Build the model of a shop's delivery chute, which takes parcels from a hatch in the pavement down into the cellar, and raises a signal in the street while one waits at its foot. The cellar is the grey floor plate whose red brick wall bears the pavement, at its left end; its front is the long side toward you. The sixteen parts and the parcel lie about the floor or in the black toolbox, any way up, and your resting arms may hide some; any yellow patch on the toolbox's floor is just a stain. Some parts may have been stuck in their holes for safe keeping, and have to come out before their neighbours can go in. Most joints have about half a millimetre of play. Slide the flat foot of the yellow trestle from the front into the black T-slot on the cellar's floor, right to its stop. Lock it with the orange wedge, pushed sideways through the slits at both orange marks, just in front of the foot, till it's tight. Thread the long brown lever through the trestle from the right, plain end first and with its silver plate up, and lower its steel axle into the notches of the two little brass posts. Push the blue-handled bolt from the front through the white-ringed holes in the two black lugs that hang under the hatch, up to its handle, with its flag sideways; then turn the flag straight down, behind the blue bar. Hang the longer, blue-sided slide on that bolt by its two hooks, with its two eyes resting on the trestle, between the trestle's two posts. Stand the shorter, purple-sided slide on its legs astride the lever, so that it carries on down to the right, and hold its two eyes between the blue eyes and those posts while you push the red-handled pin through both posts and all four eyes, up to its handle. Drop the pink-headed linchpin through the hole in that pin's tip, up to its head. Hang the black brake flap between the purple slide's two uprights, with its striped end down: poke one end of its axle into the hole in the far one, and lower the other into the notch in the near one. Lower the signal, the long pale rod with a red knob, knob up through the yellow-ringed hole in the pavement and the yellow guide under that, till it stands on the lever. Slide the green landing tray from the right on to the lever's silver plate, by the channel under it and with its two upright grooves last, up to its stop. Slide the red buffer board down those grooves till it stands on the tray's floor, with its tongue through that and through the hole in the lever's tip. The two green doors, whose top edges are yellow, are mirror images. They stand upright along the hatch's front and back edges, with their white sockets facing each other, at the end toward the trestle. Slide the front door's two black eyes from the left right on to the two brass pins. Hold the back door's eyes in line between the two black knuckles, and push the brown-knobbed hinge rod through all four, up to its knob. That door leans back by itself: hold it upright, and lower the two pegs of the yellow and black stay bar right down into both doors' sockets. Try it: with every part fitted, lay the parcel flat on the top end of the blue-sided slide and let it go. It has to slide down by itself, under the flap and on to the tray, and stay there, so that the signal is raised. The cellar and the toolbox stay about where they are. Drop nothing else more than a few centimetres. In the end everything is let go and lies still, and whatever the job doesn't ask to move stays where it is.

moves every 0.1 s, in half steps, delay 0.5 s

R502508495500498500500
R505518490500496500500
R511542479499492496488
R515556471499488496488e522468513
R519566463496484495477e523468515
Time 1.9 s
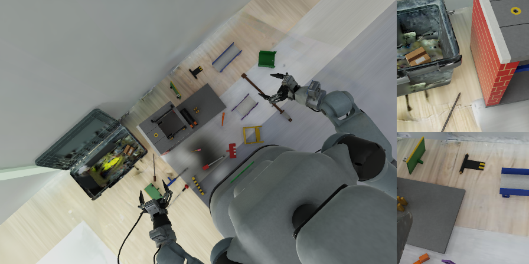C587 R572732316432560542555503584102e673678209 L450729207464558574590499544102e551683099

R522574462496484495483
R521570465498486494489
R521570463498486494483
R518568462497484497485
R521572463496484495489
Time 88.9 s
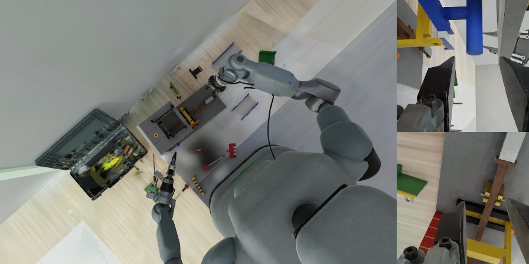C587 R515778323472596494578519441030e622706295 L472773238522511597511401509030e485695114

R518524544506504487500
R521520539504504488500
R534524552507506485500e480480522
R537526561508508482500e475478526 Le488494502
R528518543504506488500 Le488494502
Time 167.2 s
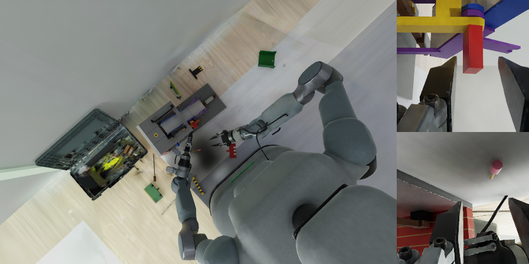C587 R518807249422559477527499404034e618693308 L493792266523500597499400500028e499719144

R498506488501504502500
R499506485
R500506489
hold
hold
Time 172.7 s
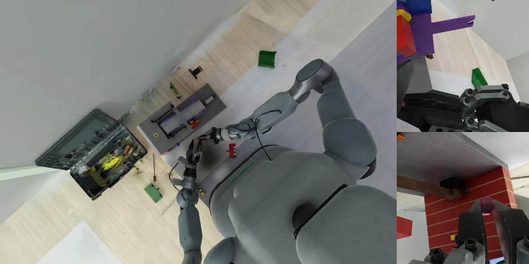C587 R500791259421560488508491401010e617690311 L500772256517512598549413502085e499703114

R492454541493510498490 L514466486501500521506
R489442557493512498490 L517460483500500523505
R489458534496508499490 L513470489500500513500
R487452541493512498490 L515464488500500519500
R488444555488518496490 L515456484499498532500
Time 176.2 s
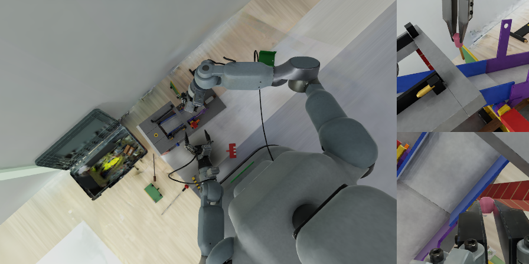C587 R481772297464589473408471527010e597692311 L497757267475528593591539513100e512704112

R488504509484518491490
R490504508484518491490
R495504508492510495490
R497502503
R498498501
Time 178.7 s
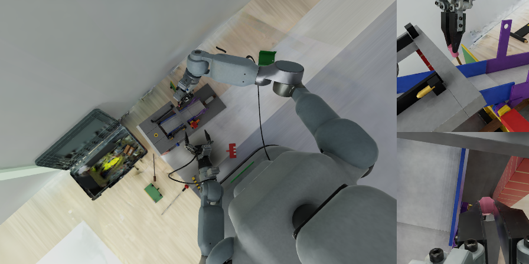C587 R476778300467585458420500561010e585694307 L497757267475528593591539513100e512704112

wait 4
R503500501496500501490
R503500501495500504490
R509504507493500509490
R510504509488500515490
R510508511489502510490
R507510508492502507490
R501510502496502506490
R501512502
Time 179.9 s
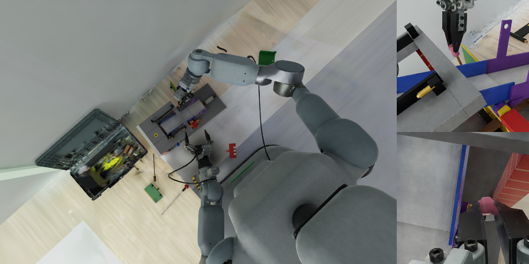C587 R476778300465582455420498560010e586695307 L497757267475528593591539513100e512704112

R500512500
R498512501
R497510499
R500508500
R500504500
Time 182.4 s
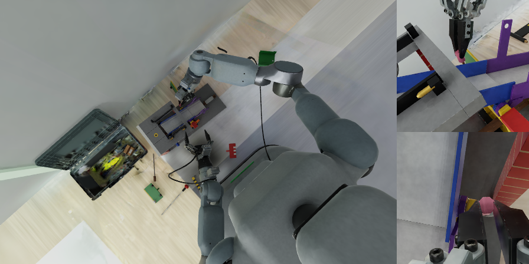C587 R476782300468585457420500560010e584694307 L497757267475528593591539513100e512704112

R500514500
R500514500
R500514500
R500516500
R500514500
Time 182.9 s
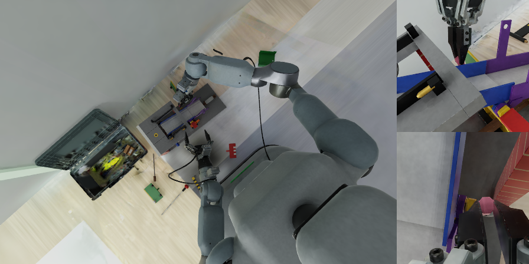C587 R476785300470586458420501560010e581694306 L497757267475528593591539513100e512704112

R500512500
R500506500
hold
hold
hold
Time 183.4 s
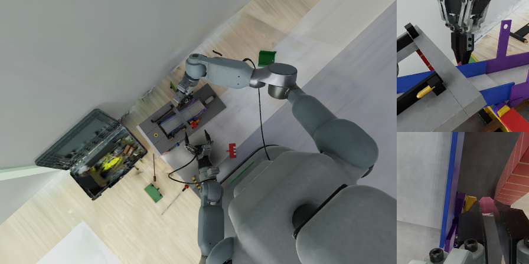C587 R476788300470586458420501560010e580695305 L497757267475528593591539513100e512704112

R500502500502500499514
R500502500502500499512
R500500500500500500510
hold
hold
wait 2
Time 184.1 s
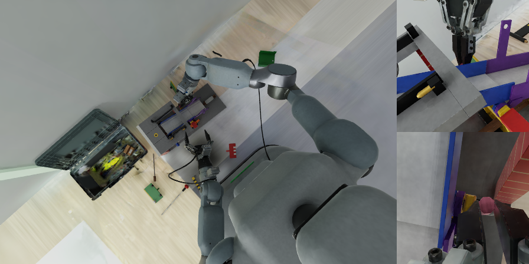C587 R476789300470586459420500560019e579695305 L497757267475528593591539513100e512704112

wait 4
R501496502
R503492503
R507478512
R512464521
R513460531507494502500
R515464537511488502500
R515478541516482503500
R516490545520478501500
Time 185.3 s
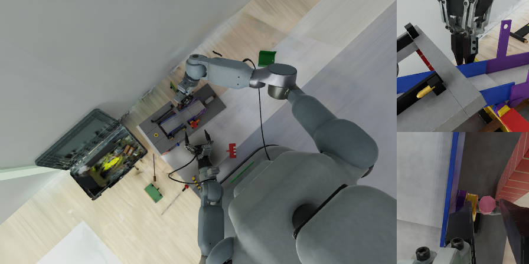C587 R477788300470586458420501560021e580694306 L497757267475528593591539513100e512704112

R519506546525474499500
R517516547528472501500
R514522546529472502506
R514524546529472502506
R516522545529470502506
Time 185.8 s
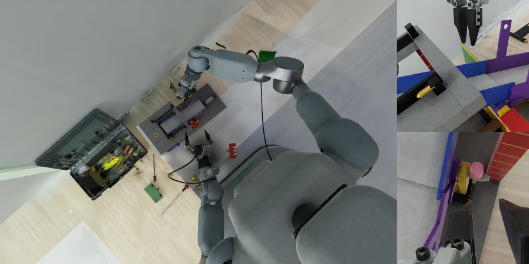C587 R481782310473589464413495550021e583690310 L497757267475528593591539513100e512704112

R516522545528470501500
R514522546528472501500
R514520544529472502500
R516520543529470502500
R516522543528470501500
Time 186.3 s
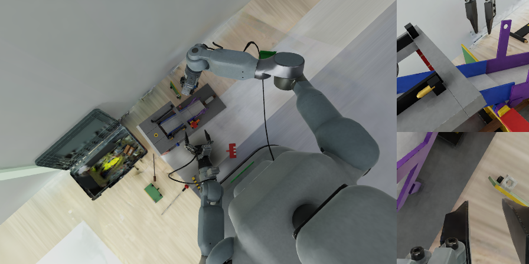C587 R485787321479596481404484523026e583687312 L497757267475528593591539513100e512704112

R513522542528470501505
R516522543529470502505
R518522543528470501500
R517524541528470501500
R514522540526470501500
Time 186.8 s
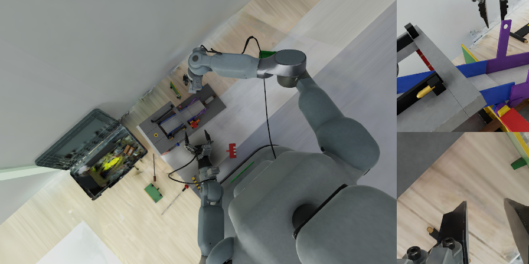C587 R489793333480598501402481493028e585684314 L497757267475528593591539513100e512704112

R516522539526472501500
R513514525515484501500
R509512518513486500500
R506512521515484501500
R510514522515484501500
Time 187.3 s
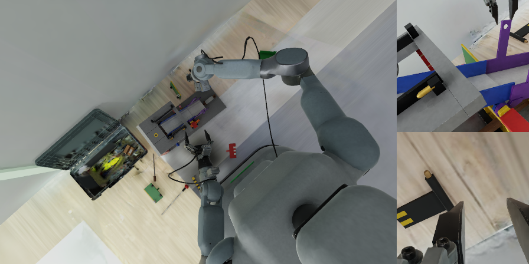C587 R492799345476595520408485463032e587683315 L497757267475528593591539513100e512704112

R511510517511490500500
R510510511508492499500
R506508511506492500500
R509510512506492500500
R509508514507494502500
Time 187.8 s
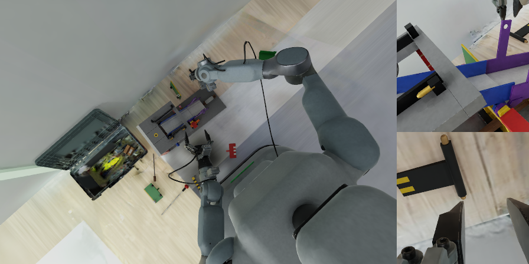C587 R494801352471591530416491447032e589683316 L497757267475528593591539513100e512704112

R508508510506494500500
R509508507506494500500
R505508507504494501500
R506506504
R505504502
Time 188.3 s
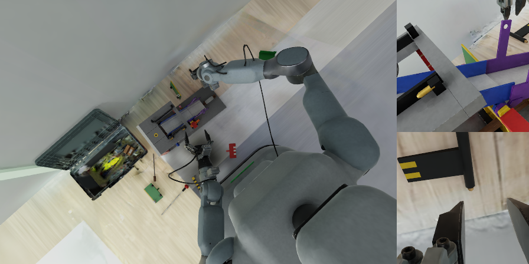C587 R495803355469589534419494441032e590683316 L497757267475528593591539513100e512704112

hold
hold
hold
hold
hold
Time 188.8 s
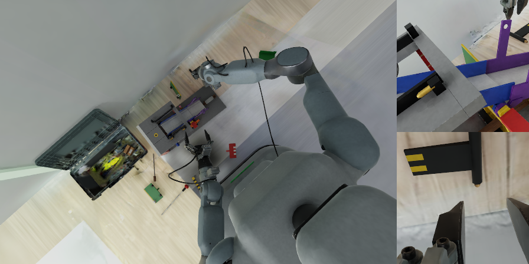C587 R495804356468588535421495439032e590683316 L497757267475528593591539513100e512704112

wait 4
R497508503
R494518506
R486538514503500501500
R482548519
R491536516
R493528517
R491528516
R489528510
R496524512
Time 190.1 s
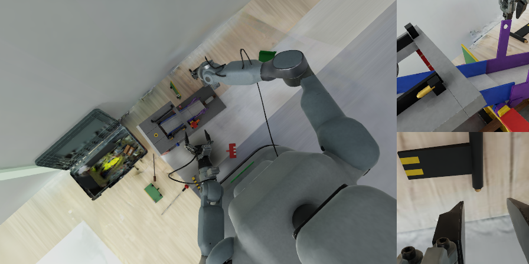C587 R493810358466587535422495438032e586686313 L497757267475528593591539513100e512704112

R496518512
R496514508
R496512506
R495512504
R494510502
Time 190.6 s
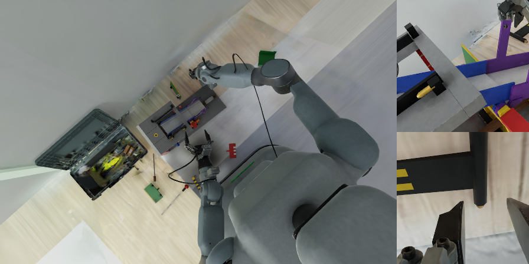C587 R491817362467587536422495438032e578690308 L497757267475528593591539513100e512704112

R494510502
R495508504
R496506501
hold
hold
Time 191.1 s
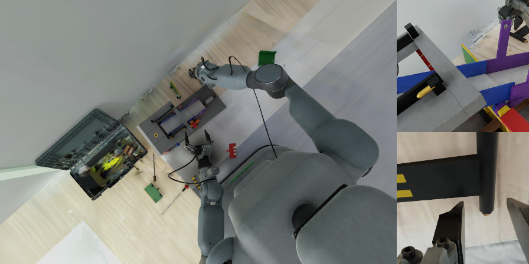C587 R490820363467587536421496438032e573692305 L497757267475528593591539513100e512704112

R497500497
R497500497
hold
hold
hold
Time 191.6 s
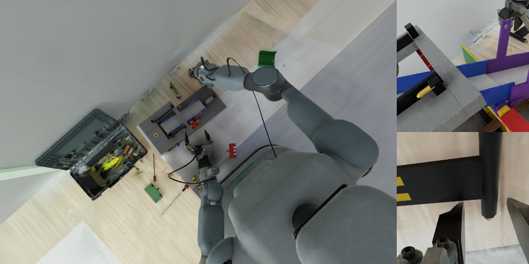C587 R490821364467587536421496439032e571693303 L497757267475528593591539513100e512704112

R499500498502500499468
R499500498502500499468
R499500498501500502478
R500500500501500502490
R501500502500500500490
R502500499500500500490
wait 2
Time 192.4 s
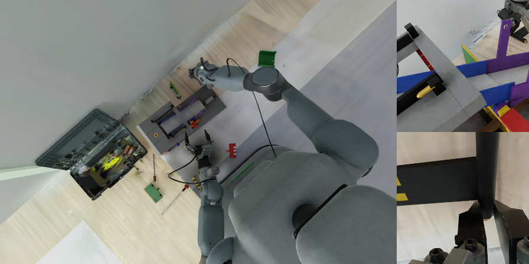C587 R489821363467587537421496438010e571694303 L497757267475528593591539513100e512704112

hold
hold
R501496502
R501492502
R499476503
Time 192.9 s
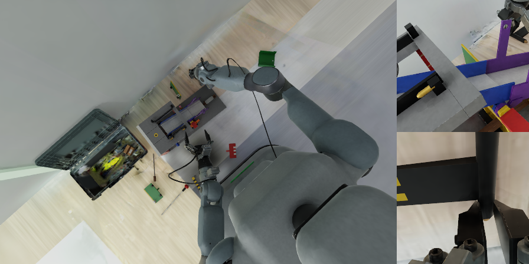C587 R489821363467587537422496438011e572693303 L497757267475528593591539513100e512704112

R497460503
R494446496496500506490
R493440486491500510490
R498438477486500516490
R499440468482500521490
R507448459478500527490
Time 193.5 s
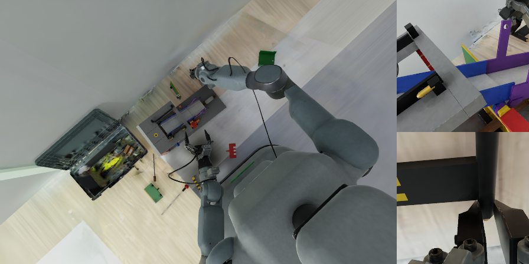C587 R491818363468587537421497438011e577691307 L497757267475528593591539513100e512704112

R509454454477500530490
R514462450474500528490
R516466445472500529490
R516464450473500531490e576502494
R519466453474500528490e571504489
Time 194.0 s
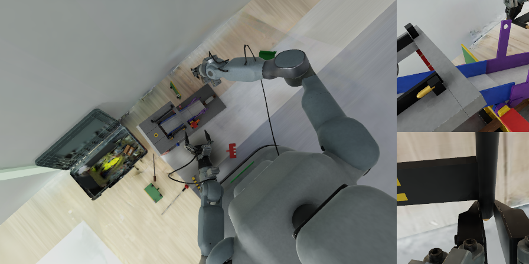C587 R493805358455586526423478440011e593684315 L497757267475528593591539513100e512704112

R521468452474502528490
R519464453472502529490
R522468454472502529490
R520468456474502528490
R517468452474502528490
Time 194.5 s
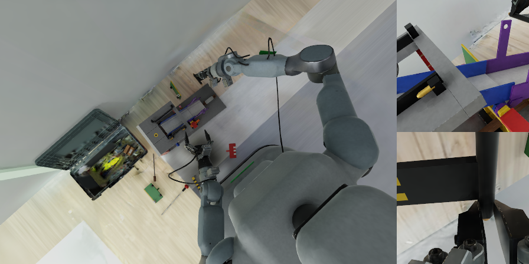C587 R497797345434575507433446449011e612682317 L497757267475528593591539513100e512704112

R514466450474502528490
R507468449472502527490
R503470448471502525490
R496468448473504525490
R490468442472504527490
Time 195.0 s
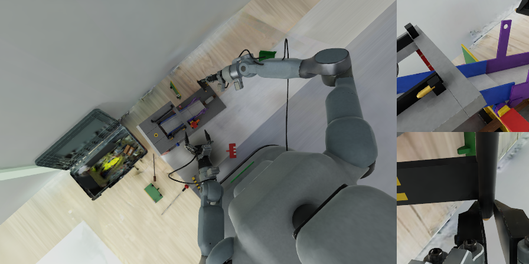C587 R502788333417555492450420467011e624683314 L497757267475528593591539513100e512704112

R487470441473504525490e505536473
R491476450476504521490
R494480470483504517490
R493490475485502512490
R494492479487502511490
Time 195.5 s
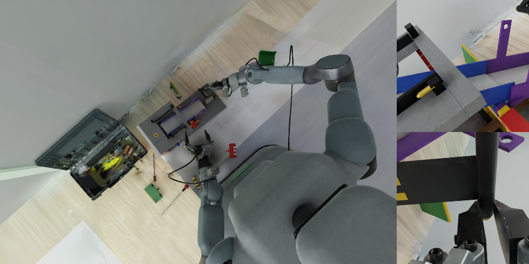C587 R502779318406529483472405490011e628688309 L497757267475528593591539513100e512704112

R493494481489502510490
R495502487492502507490
R495506491494502506490
R496506495496502506490
R498510501
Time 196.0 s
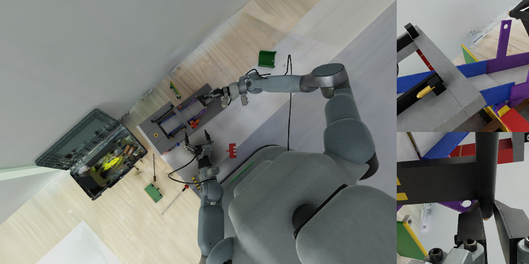C587 R500775308403513481486401506011e627694305 L497757267475528593591539513100e512704112

R501512504
R499512504
R500508500
R500506500
R500506500
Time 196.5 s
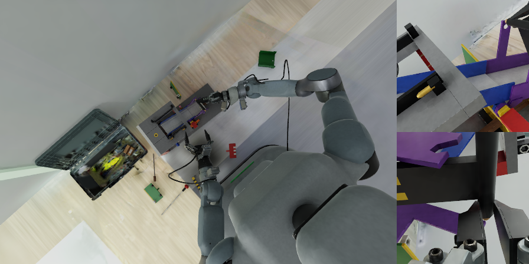C587 R499776305402507481491401511011e625698302 L497757267475528593591539513100e512704112

R498504501
hold
hold
hold
R498500501
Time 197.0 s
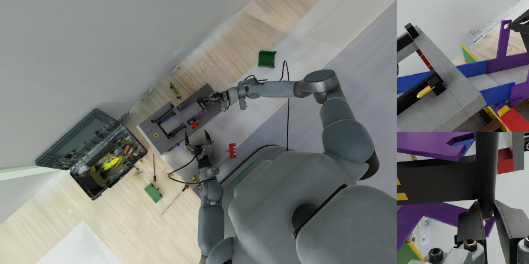C587 R499778305402507482491401511011e623699302 L497757267475528593591539513100e512704112

R497502503500498500490
R496502506
R491500512
R490498514
R490496514
R493496511
